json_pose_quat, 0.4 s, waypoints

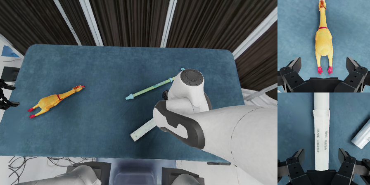R 374 -159 112, 0 1 -100, -77 -64 -1, 64. L 348 577 202, 19 -29 -94, -83 -55 0, 85. Camera 144 -19 844, 38 4 -92, 8 -100 -1
{"right": {"position": [0.374, -0.159, 0.112], "rotation": [0.004, -0.906, 0.424, 0.000], "gripper": 0.064}, "left": {"position": [0.348, 0.577, 0.202], "rotation": [0.083, 0.867, -0.467, 0.152], "gripper": 0.085}}

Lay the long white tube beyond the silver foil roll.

{"right": {"position": [0.374, -0.159, 0.045], "rotation": [0.000, -0.906, 0.424, 0.002]}}
